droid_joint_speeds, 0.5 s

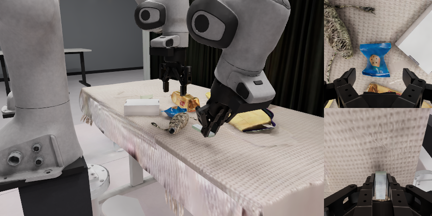R joints -4 11 -23 -146 40 136 -16, 372 -376 56, -1 43 -90, -100 0 1, 18. L joints -33 18 -7 -127 3 145 78, 422 -101 93, -1 0 -100, -27 96 0, 77. Camera 6 -824 287, 43 85 -29, 89 -45 0

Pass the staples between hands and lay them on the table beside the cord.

[-0.03, 0.18, 0.07, 0.05, 0.17, 0.07, -0.15, 0.56, -0.02, 0.11, 0.00, 0.03, 0.02, 0.09, -0.03, 0.10]
